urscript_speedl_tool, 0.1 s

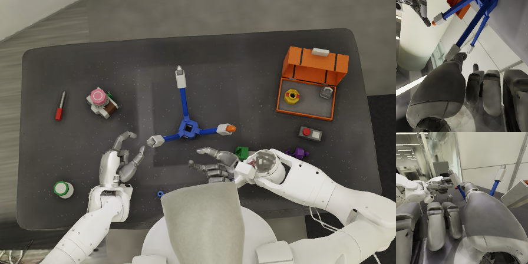R -8 1366 266, -87 -38 31, 49 -65 58, 35, tips -49 -76 197, -46 -116 195, -23 -77 97, -4 -81 91, 15 -88 82. L -183 1398 317, 75 17 64, -64 -9 76, 33, tips -46 76 198, -43 118 197, -21 75 100, -1 76 94, 18 83 84. Camera 1538, 0 97 24, 100 0 0

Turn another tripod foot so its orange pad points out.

speedl(in_tool([0.000, 0.002, 0.013, -0.09, -0.03, 0.14]), a=5) # right
rq_move(155) # right
set_thumb([0.000, 0.000, 0.000]) # right
set_index([0.000, 0.000, 0.000]) # right
set_middle([0.000, 0.000, 0.000]) # right
set_ring([0.000, 0.000, 0.000]) # right
set_little([0.000, 0.000, 0.000]) # right
speedl(in_tool([0.009, -0.043, 0.031, 0.09, -0.10, -0.13]), a=5) # left
rq_move(162) # left
set_thumb([0.000, 0.000, 0.000]) # left
set_index([0.000, 0.000, 0.000]) # left
set_middle([0.000, 0.000, 0.000]) # left
set_ring([0.000, 0.000, 0.000]) # left
set_little([0.000, 0.000, 0.000]) # left
